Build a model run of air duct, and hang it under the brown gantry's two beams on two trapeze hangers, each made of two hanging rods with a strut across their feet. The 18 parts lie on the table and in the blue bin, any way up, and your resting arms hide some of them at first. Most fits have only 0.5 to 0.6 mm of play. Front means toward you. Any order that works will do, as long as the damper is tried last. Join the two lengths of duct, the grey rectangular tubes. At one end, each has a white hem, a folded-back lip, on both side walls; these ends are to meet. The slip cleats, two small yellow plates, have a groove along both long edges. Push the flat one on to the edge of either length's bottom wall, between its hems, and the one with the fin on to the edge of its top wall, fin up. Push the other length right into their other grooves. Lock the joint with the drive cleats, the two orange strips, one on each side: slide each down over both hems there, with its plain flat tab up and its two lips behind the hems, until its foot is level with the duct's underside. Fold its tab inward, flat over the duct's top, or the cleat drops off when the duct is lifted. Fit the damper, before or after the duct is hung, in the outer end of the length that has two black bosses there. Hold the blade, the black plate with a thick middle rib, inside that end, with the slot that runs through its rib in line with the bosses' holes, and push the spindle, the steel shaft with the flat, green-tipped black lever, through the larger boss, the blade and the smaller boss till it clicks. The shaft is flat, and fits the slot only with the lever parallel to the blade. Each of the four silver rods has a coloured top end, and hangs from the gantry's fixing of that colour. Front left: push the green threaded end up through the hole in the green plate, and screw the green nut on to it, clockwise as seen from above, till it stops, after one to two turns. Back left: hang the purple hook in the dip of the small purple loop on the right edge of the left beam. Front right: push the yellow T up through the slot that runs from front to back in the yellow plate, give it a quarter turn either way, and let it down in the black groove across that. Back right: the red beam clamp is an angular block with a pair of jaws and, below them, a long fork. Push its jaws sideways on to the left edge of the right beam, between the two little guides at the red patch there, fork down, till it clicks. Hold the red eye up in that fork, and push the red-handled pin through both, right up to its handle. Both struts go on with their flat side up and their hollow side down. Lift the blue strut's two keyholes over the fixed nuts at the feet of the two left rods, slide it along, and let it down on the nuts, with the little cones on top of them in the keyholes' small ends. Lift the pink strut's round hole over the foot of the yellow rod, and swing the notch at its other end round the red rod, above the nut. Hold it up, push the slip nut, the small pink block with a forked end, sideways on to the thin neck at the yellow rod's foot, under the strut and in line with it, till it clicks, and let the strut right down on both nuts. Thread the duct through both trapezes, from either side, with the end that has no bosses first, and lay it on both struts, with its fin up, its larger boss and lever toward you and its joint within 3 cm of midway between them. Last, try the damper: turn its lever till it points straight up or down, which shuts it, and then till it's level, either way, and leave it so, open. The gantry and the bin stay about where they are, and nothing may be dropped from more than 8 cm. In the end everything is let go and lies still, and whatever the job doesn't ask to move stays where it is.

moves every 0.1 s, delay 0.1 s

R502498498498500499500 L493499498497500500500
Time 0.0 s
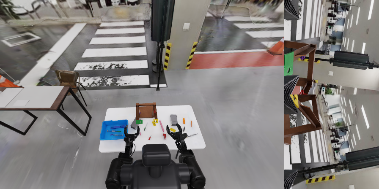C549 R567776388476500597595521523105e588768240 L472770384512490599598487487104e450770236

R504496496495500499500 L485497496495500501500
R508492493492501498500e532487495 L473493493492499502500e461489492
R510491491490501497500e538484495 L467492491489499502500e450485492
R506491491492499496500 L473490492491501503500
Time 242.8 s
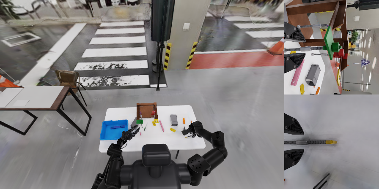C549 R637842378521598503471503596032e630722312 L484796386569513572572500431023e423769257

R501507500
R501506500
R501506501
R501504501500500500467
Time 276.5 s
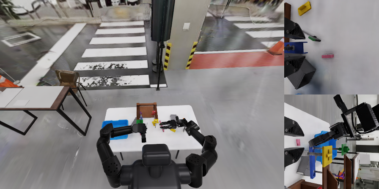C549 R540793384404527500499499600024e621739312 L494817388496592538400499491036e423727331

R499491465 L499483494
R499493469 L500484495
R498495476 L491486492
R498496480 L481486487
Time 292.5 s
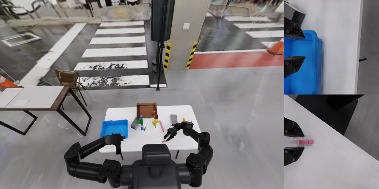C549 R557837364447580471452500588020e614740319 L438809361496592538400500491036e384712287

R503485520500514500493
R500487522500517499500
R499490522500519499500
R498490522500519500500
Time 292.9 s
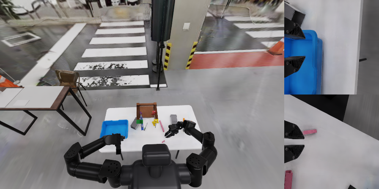C549 R559832374442580485476501597012e620736316 L438809361496592538400500491036e384712287

R499492521500518499500
R499493521500518499500
R498493521500519500500
R500494522500519499500
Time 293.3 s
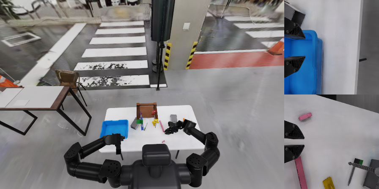C549 R558830382441581499500502600012e623734314 L438809361496592538400500491036e384712287

R500497520499518499500
R499497521499518499500e499505497
R499498522500519499500e498507497
R496497521500519500500
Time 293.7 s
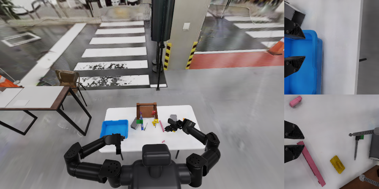C549 R559829393446582517532502595012e623734314 L438809361496592538400500491036e384712287

R498499521500519500500
R498500522500519499500
R498502520499518499500
R497501521500518500500
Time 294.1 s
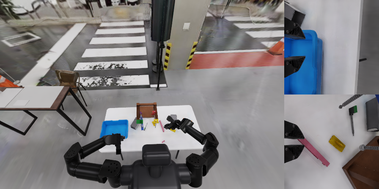C549 R559829400452583529554502584012e621736314 L438809361496592538400500491036e384712287

R500503522500519499500
R502505521499519499500
R500505522499519500500
R502506522499519499500
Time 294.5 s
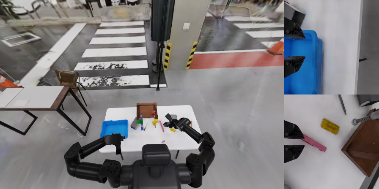C549 R558830409463584540575501567012e616740317 L438809361496592538400500491036e384712287

R501508521499519499500
R500507519500517500500
R501506512500512500500
R502506509499509500500
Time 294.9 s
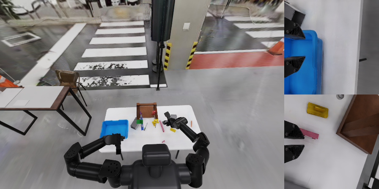C549 R559833418475584548589500545012e608745320 L438809361496592538400500491036e384712287

R502505509499508499500
R501504508499508499500
R501503508500507500500e488507502
R501503507500506500500
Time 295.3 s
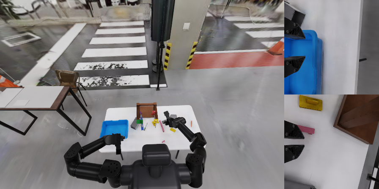C549 R559834421481585550593500536012e603747322 L438809361496592538400500491036e384712287

R501505505499506500500
R501504505499506500500
R501503504500504500500
R501501503
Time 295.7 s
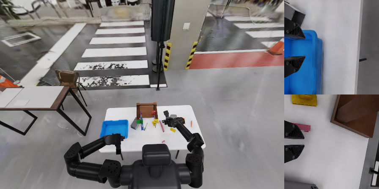C549 R559836423485585551596500529012e600749322 L438809361496592538400500491036e384712287

hold
hold
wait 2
R500502500
R500505500
